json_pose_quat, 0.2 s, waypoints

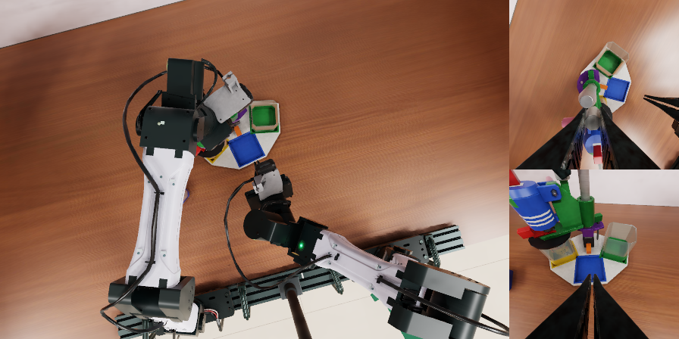R 301 1 86, 87 10 -49, 11 -99 -1, 4. L 417 54 171, 16 -31 -94, -91 -40 -3, 19. Camera 263 22 888, 4 -1 -100, -26 -97 0
{"right": {"position": [0.301, 0.001, 0.086], "rotation": [0.031, -0.862, -0.046, -0.504], "gripper": 0.004}, "left": {"position": [0.417, 0.054, 0.171], "rotation": [0.085, 0.823, -0.540, 0.155], "gripper": 0.019}}

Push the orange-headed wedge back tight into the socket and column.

{"right": {"position": [0.298, 0.000, 0.082], "rotation": [0.025, -0.865, -0.048, -0.498], "gripper": 0.005}, "left": {"position": [0.397, 0.037, 0.169], "rotation": [0.112, 0.798, -0.574, 0.145], "gripper": 0.015}}
